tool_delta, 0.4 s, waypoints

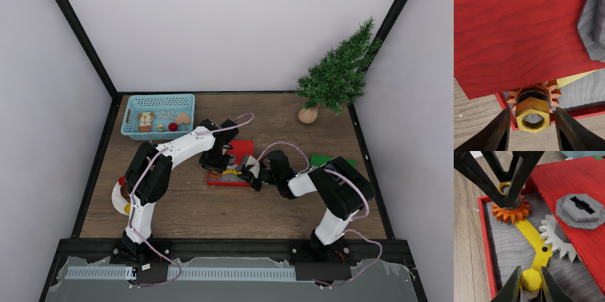R 32 902 447, -82 47 32, 37 0 93, 15. L -65 888 457, -3 100 -2, 95 2 -31, 35. Camera 952, -2 85 52, 100 2 0

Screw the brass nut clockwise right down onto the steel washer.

R500500500500500500496 L500499503500499398499
